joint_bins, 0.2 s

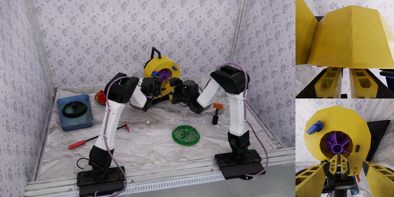R joints 31 105 37 61 10 88, 425 -84 152, 93 35 -12, -9 -10 -99, 75. L joints -39 124 65 58 -8 -91, 481 -34 167, 87 -49 -2, 3 0 100, 12. Camera -735 226 941, 80 -13 -58, -16 -99 0

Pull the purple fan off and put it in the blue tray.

128 128 128 128 128 128 207 128 128 128 128 128 128 30
